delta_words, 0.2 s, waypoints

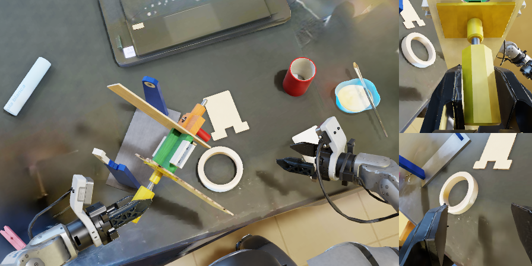R 180 884 234, -82 47 32, 56 57 61, 59. L -97 779 123, 84 20 50, 41 -85 -34, 26. Camera 979, 0 95 30, 100 0 0

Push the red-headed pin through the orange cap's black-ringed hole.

R right 29 down 15 away 8 tipaway 4 cw 5 tipright 11 open 7 L left 13 up 5 away 12 ccw 4 tipleft 1 close 26
